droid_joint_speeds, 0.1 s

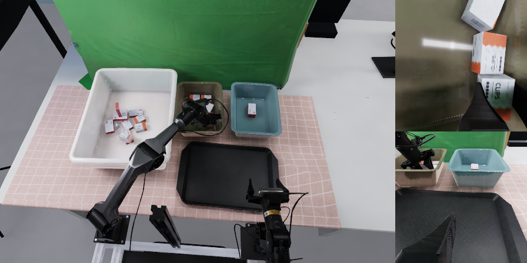R joints 1 -2 1 4 22 -4, 172 -286 139, 95 5 -31, 6 -100 1, 100. L joints -37 149 -143 -6 62 -41, 484 -74 47, 29 -33 -90, 7 -93 37, 36. Camera -142 -46 1029, 51 3 -86, 6 -100 1

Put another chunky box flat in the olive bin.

[0.00, 0.00, 0.00, 0.00, 0.00, 0.00, 0.00, 0.01, 0.08, -0.18, -0.03, 0.14, -0.01, 0.51]
